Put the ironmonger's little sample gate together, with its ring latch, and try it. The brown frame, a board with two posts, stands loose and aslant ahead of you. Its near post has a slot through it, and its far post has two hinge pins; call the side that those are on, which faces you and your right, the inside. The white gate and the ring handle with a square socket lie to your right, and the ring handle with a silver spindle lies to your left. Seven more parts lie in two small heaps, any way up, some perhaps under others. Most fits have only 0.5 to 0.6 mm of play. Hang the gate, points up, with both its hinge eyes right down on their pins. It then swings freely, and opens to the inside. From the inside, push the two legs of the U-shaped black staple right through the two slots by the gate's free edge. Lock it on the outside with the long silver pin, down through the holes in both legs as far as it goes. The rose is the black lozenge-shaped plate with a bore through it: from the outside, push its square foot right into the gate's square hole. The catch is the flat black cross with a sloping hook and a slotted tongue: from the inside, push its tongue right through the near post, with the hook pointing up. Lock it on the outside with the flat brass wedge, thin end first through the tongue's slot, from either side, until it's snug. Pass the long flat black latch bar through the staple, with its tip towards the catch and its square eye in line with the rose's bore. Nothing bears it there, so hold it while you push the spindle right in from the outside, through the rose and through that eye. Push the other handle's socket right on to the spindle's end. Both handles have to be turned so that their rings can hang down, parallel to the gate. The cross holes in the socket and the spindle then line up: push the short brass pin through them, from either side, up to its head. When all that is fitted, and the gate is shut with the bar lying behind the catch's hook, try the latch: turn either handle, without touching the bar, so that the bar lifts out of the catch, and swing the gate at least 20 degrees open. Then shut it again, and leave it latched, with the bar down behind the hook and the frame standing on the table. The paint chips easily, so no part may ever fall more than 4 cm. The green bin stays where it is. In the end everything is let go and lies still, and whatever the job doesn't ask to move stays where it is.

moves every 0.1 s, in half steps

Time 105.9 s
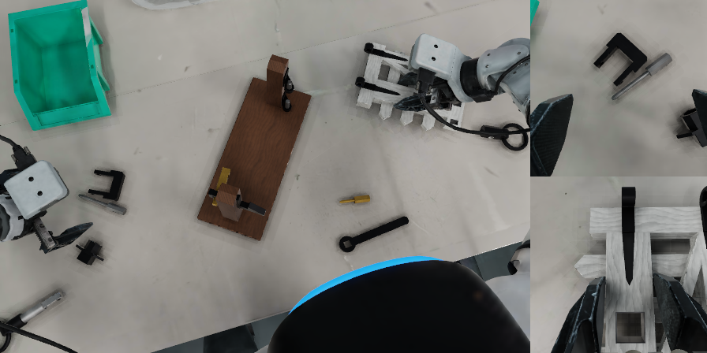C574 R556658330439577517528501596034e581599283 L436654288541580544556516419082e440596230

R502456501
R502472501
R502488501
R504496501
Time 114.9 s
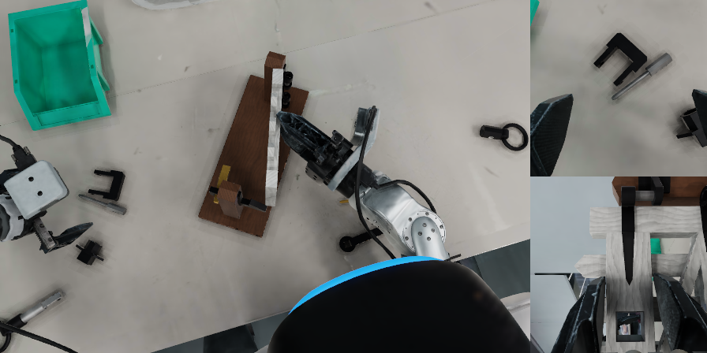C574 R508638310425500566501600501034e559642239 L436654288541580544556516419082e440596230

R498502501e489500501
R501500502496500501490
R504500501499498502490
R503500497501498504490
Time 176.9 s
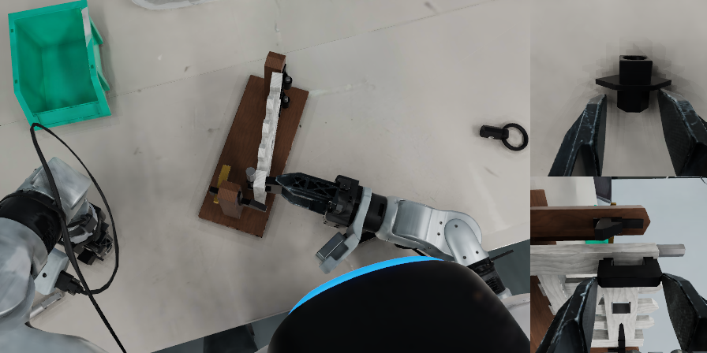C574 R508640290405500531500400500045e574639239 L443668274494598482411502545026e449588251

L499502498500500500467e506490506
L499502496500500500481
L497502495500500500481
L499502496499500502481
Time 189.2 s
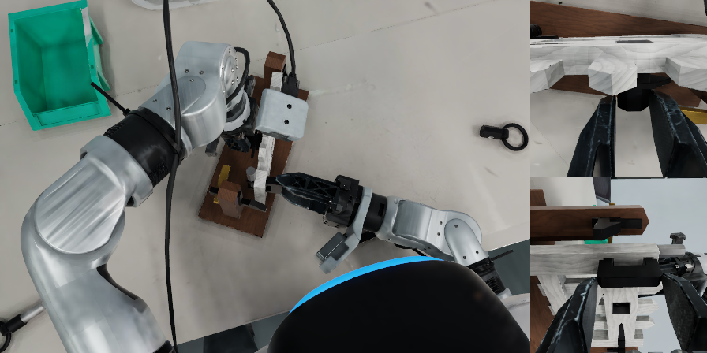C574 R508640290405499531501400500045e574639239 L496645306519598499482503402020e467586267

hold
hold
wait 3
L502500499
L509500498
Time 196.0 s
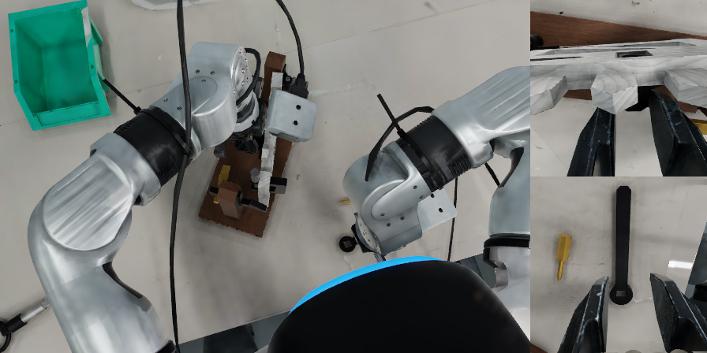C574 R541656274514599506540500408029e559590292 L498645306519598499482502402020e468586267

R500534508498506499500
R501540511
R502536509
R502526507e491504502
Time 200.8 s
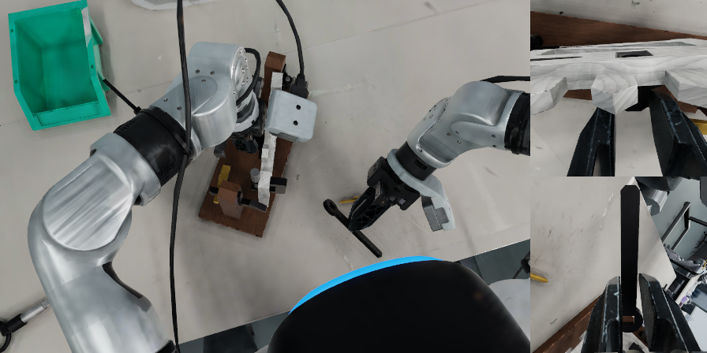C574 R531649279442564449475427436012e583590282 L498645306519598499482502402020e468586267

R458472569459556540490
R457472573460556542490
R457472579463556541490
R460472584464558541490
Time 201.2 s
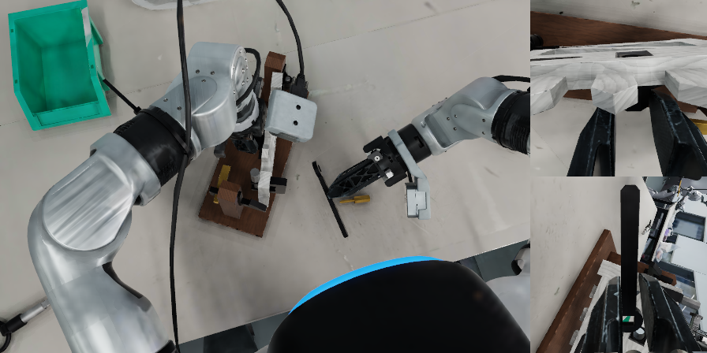C574 R524646290416535460478408467012e580597283 L498645306519598499482502402020e468586267

R459470586464558541490
R459470588465556540490
R461470580469548534490
R464474571474542530490
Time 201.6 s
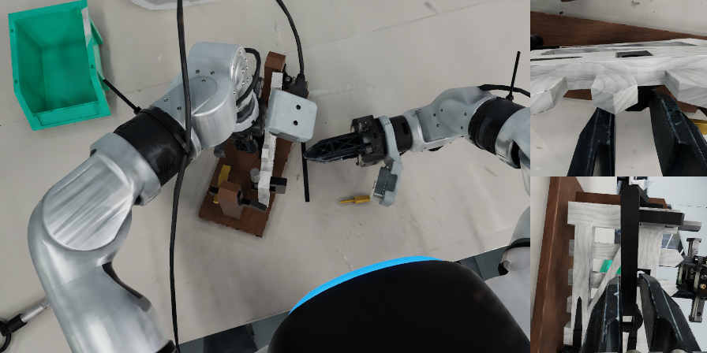C574 R517643302402510483492401492012e576605285 L498645306519598499482502402020e468586267

R465480552483532520490
R463484539490522514490
R467488527495512509490
R469492520499508504490
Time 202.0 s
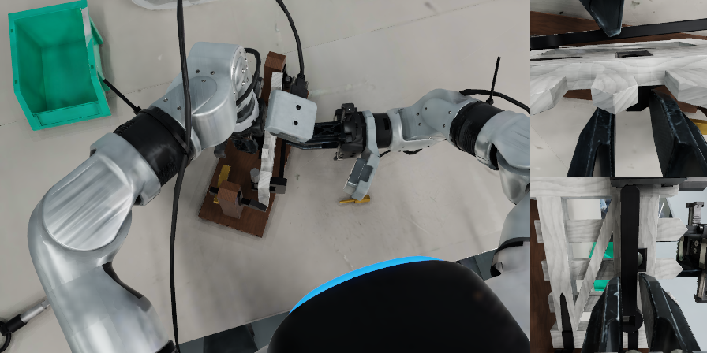C574 R510642306400502493498400500012e573608285 L498645306519598499482502402020e468586267

R483494516
R492490512
R497490510
R498490508
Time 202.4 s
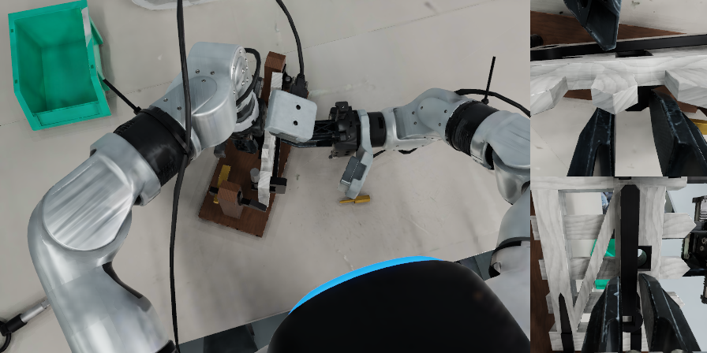C574 R509643307400503494497400500012e572609286 L498645306519598499482502402020e468586267

R500490508
R500490508
R500490508
R498492506
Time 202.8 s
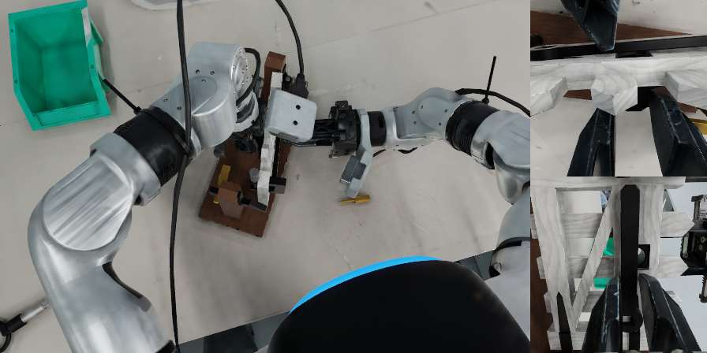C574 R509642308400502495498400500012e572609286 L498645306519598499482502402020e468586267

R498494506
R499496504
hold
hold
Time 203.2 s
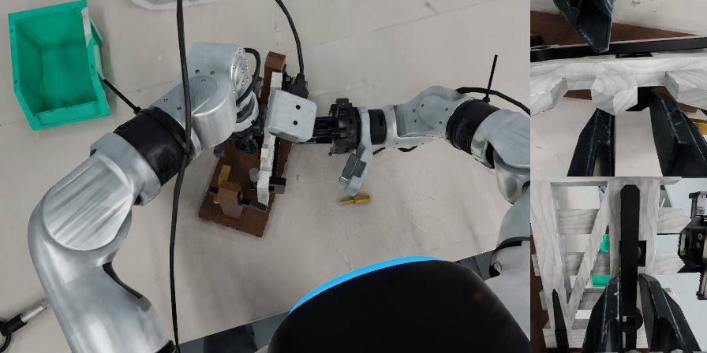C574 R509641308400502495498400499012e572608286 L498645306519598499482502402020e468586267

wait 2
R500494500
R500490500
R499492496
R500496494
R498500491
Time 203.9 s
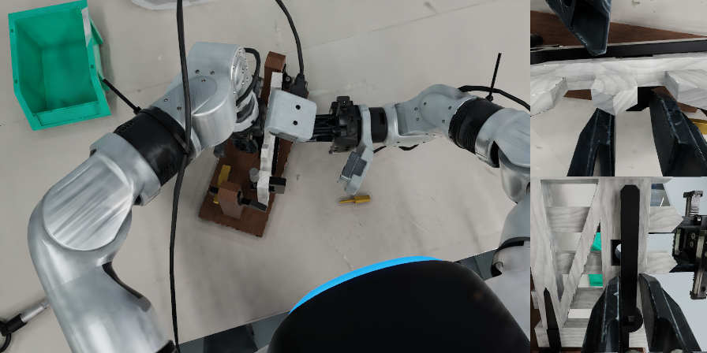C574 R509640308400501496499400498012e573608286 L498645306519598499482502402020e468586267

R499502489
R499502489
R500504487
R499504489
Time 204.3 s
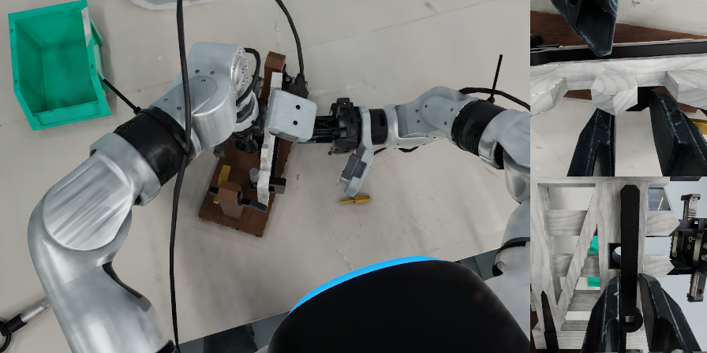C574 R509639308400501496499400498012e574607285 L498645306519598499482502402020e468586267

R499506489
R501506490
R500506487
R502506488
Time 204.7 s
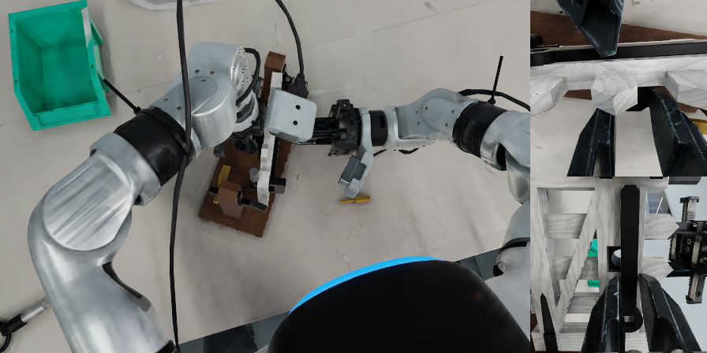C574 R509639307400501496499400498012e574607285 L498645306519598499482502402020e468586267

R501508490
R503506490499500498490
R502504492
R498504491
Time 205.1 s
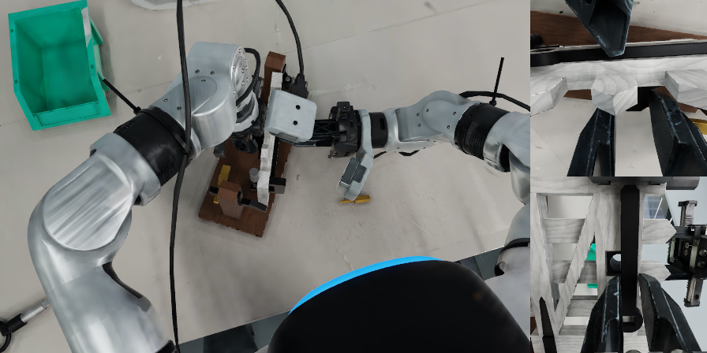C574 R509639306400501496499400497012e575607285 L498645306519598499482502402020e468586267

R497506495499498498490
R497508495
R497512495496498499490
R500512494
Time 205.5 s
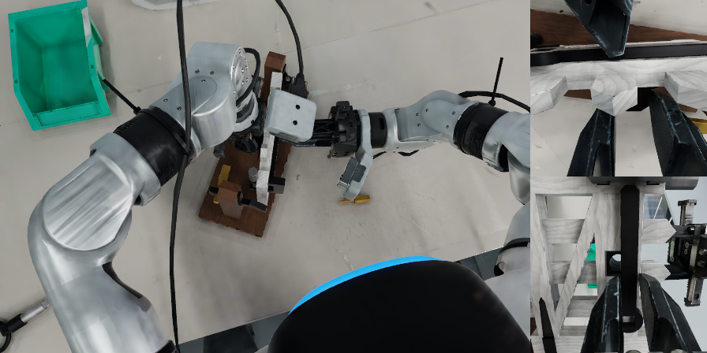C574 R508639307400500496500400498012e575607285 L498645306518598499482502402020e468586267

R505514491497500497490
R505510489
R505506489
R502506492
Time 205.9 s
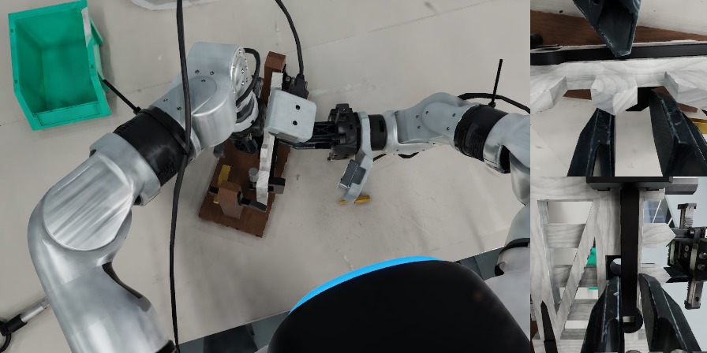C574 R508639306400500496500400499012e575607285 L498645306519598499482502402020e468586267

R502508494
R502510494
R502508494
R502508494
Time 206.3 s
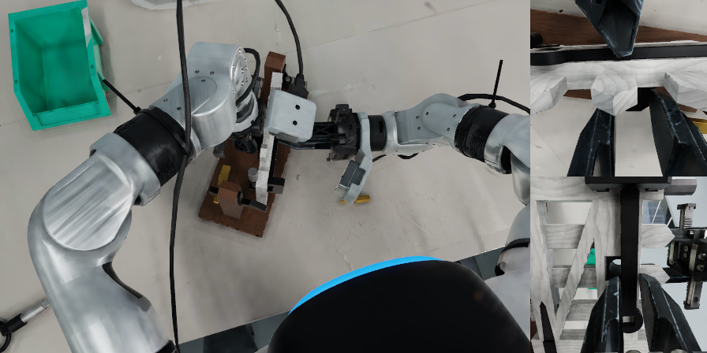C574 R508639306400500496500400499012e575607285 L498645306518598499482502402020e468586267

R504508495
R504508495
R503508497
R502506499
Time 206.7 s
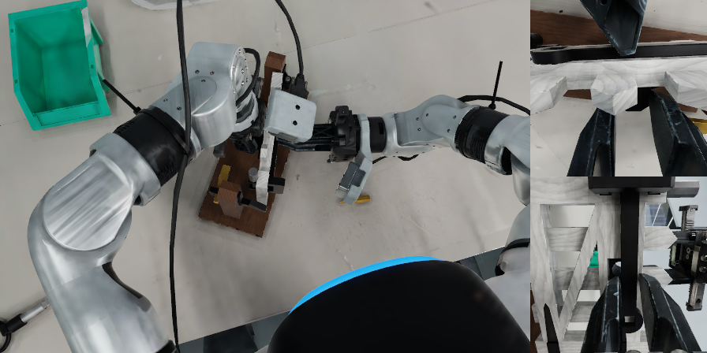C574 R508640305400501496499400499012e575607284 L498645306519598499482502402020e468586267

R502504499
hold
hold
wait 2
R500504494500498500490
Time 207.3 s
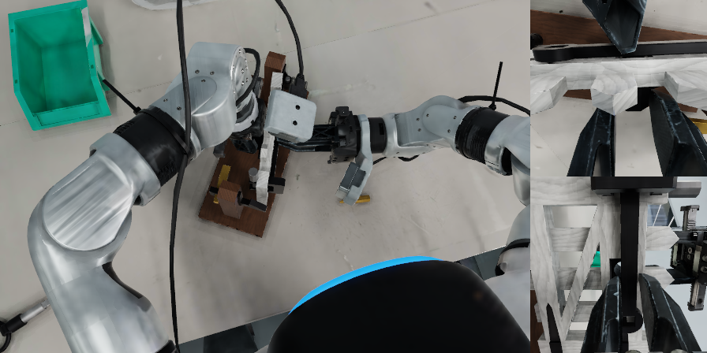C574 R508640305400501496499400500012e576607284 L498645306519598499482502402020e468586267

R498508487500496500490
R497506482
R496504478
R494502477
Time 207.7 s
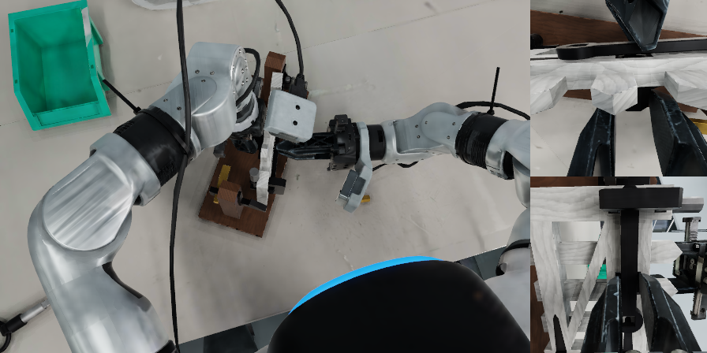C574 R508641302400501495499400500012e576608284 L498645306519598499482502402020e468586267

R496500480
R495498482
R495498482
R495498482
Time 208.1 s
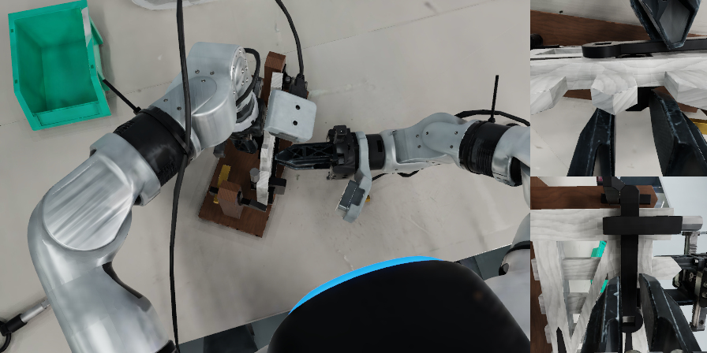C574 R508641298400502494498400499012e578608283 L498645306519598499482502402020e468586267

R495498482
R495498488
R497498489
R498498487
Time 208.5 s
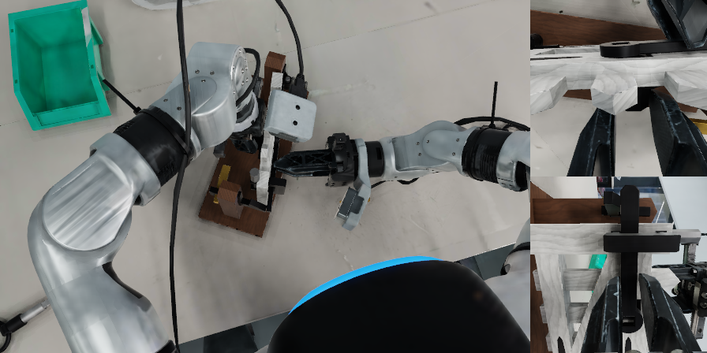C574 R507641296400502494498400499012e579608282 L498645306519598499482502402020e468586267

R497498489
R496496493
R497498495
R499498498
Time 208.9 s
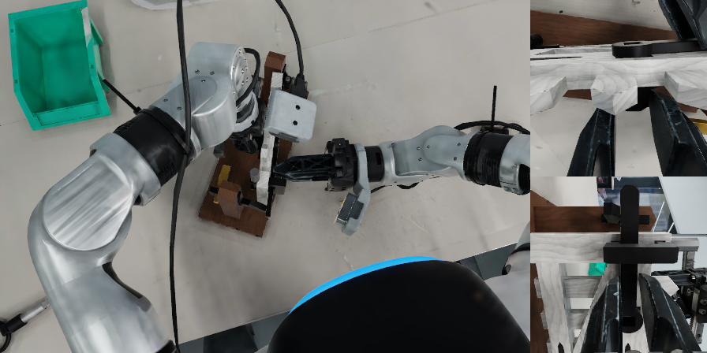C574 R507641295400502494498400499012e580608281 L498645306519598499482502402020e468586267

hold
hold
hold
L500500500500500500515
L500500500500500500515
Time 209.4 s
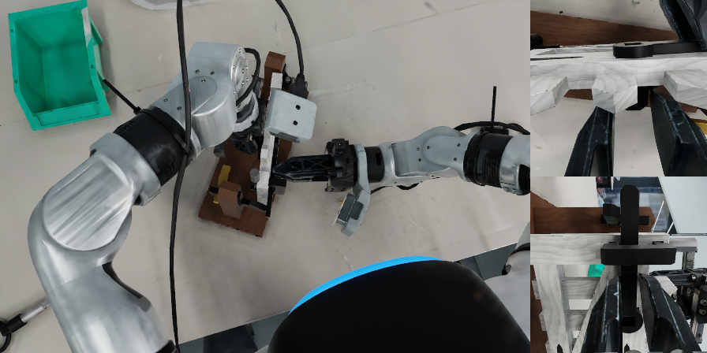C574 R507641294400501494499400499012e580608281 L498645306519598499482502402027e468586267

L500500500500498500512
hold
L496496499
L496488501
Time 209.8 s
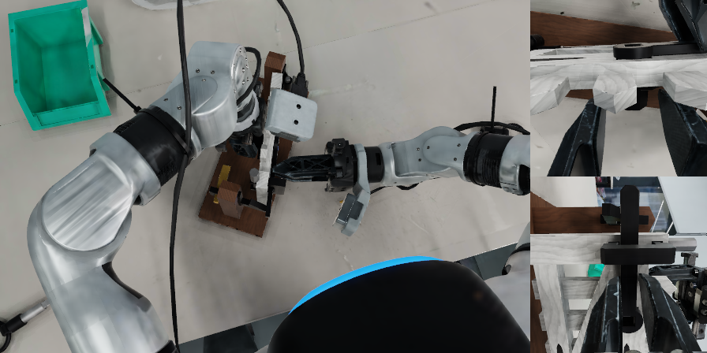C574 R507641294400501495499400500012e580608281 L498644306519598499482502402034e468585267

L490470499
L485456500
L460474488500486487500
L437502475499476477500
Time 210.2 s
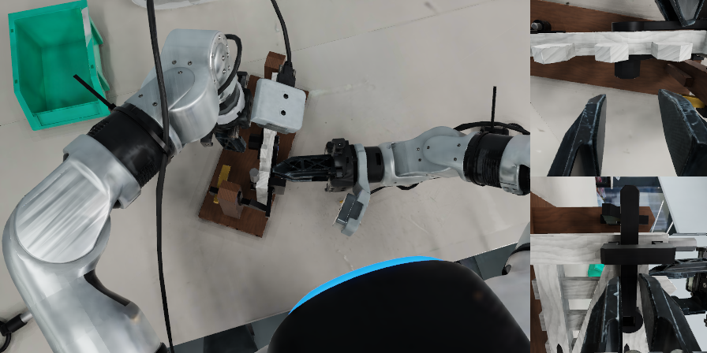C574 R507641294400501495499400500012e580608281 L492639305522597500488503401034e463583264

L417528464497464468500
L420542459498464464500
L419546457498464464500
L417546456500464466500
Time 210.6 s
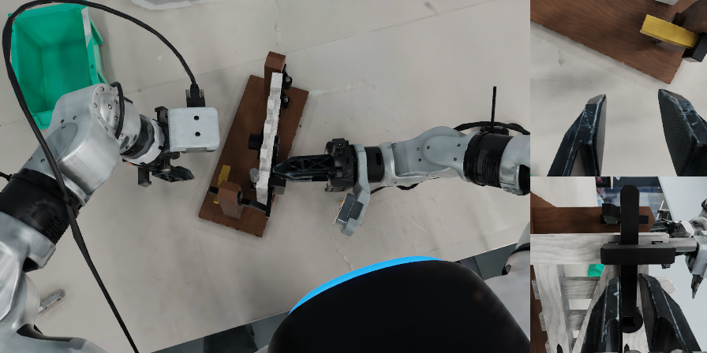C574 R507641294400501495499400500012e580608281 L475647297541591506514500401034e448589250

L411540450502466473500
L404534444502466480500
L399526432500470487500
L398522423497472495500
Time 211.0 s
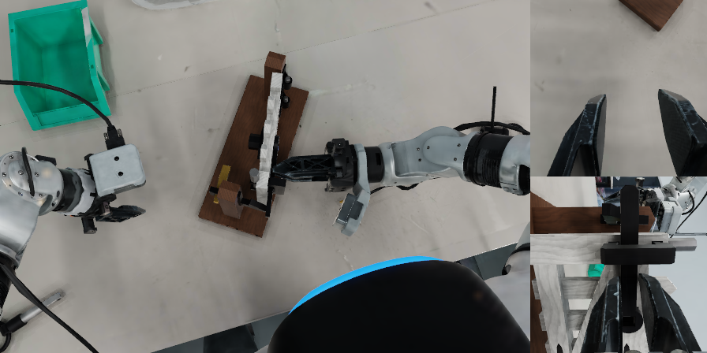C574 R507641294400501495499400500012e580608281 L456653285547587516535498406034e442591236

L395516412494476505500
L395514404493480510500
L397510400490484518500
L396510395489484524500
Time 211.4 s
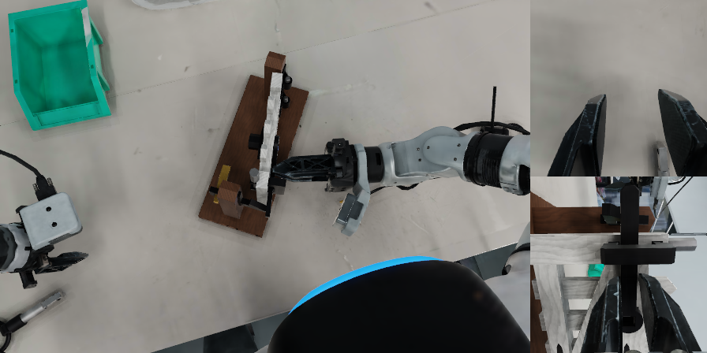C574 R507641294400501495499400500012e580608281 L437654270538590520547499412034e441589224

L397506391486486525500
L396506387486486527500
L408508397487488523500
L418510404487488521500
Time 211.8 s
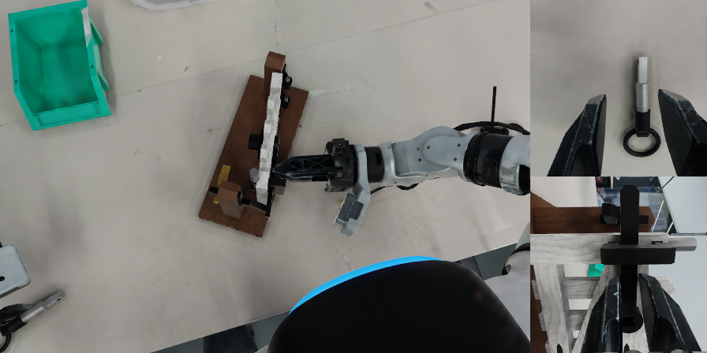C574 R507641294400501495499400500012e580608281 L420654253523596517553502415034e441587218

L435514424489488515500
L446516436490490514500
L469526457491492508500
L487532473494494505500
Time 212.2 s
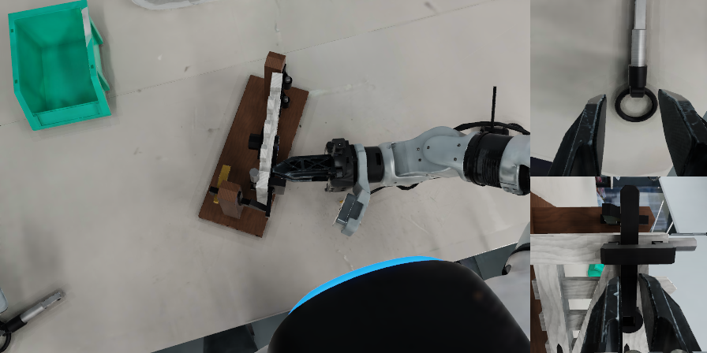C574 R507641294400501495499400500012e580608281 L413656247516598515555504417034e441588218

L494524479496494501500
L494514477494494500500
L496508478494496500500
L496508478494496500500
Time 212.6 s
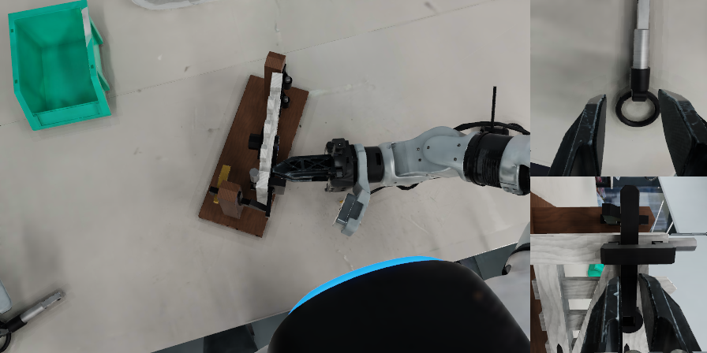C574 R507641294400501495499400500012e580608281 L413658247516597516556504417034e441589218

L496508478494496500500
L495506475494496500500
L496504484
L497502491
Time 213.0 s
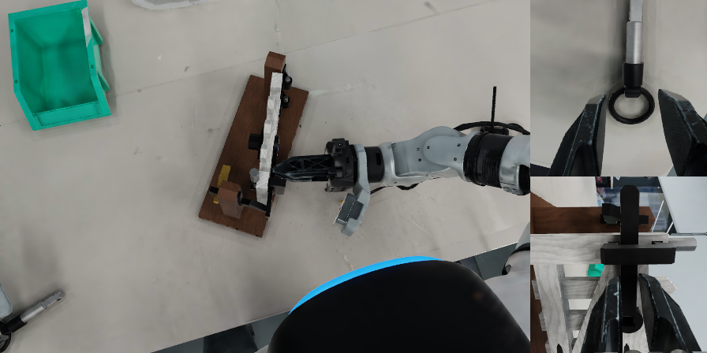C574 R507641294400501495499400500012e580608281 L413659245516598514556503418034e441589218

L498500493
L497500495
hold
hold
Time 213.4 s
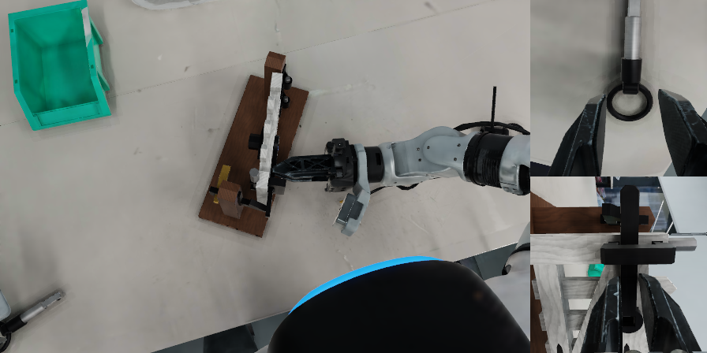C574 R507641294400501495499400500012e580608281 L412659244515598514557502418034e441589218

hold
hold
L505518504498502499500
L511538505496502499500
L509542505
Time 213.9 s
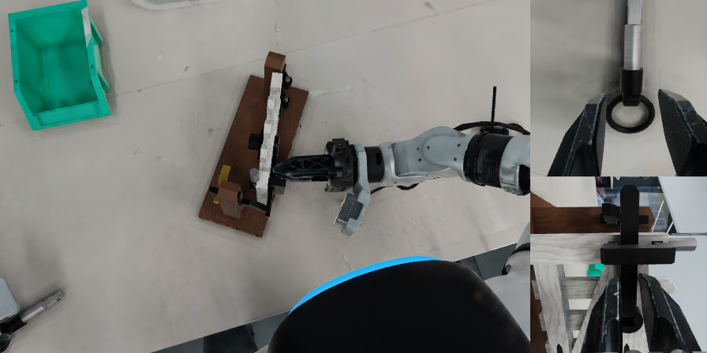C574 R507641294400501495499400500012e580608281 L414663245517598513556501417034e441591219

L504536501
L500526500
L500520500
L500512500
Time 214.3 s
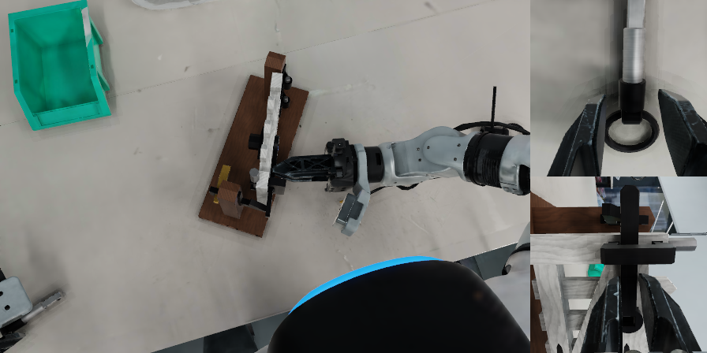C574 R507641294400501495499400500012e580608281 L414667245516598512556501417034e440593221

L499508502
L499504502
hold
L500502500500500500466
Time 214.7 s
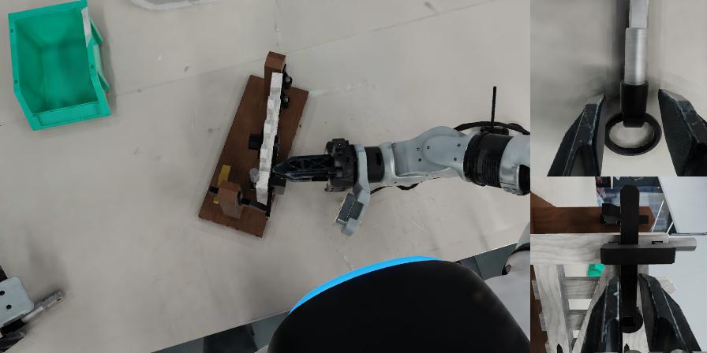C574 R507641294400501495499400500012e580608281 L414668245516598512556501417026e440594221

L501502498500500500466
L502500501500500500481
L502500501500500500483
L502500501500500500483
